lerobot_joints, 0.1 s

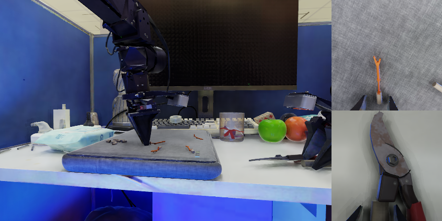R joints -12 115 74 -53 -37 -100, 356 -285 17, 6 59 -81, 99 -10 0, 27. L joints -33 136 121 -67 5 40, 414 35 45, 4 -15 -99, -95 -31 1, 22. Camera -35 -12 121, 100 1 -3, 1 -100 0
{"right_j1.pos": -12.5, "right_j2.pos": 115.4, "right_j3.pos": 74.4, "right_j4.pos": -53.0, "right_j5.pos": -36.6, "right_j6.pos": -99.7, "right_grip.pos": 31, "left_j1.pos": -32.7, "left_j2.pos": 136.5, "left_j3.pos": 121.3, "left_j4.pos": -67.2, "left_j5.pos": 4.6, "left_j6.pos": 39.8, "left_grip.pos": 25}

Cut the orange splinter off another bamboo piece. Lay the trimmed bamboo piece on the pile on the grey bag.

{"right_j1.pos": -12.5, "right_j2.pos": 115.5, "right_j3.pos": 74.4, "right_j4.pos": -53.0, "right_j5.pos": -36.6, "right_j6.pos": -99.7, "right_grip.pos": 25, "left_j1.pos": -32.7, "left_j2.pos": 136.5, "left_j3.pos": 121.3, "left_j4.pos": -67.2, "left_j5.pos": 4.6, "left_j6.pos": 39.8, "left_grip.pos": 22}
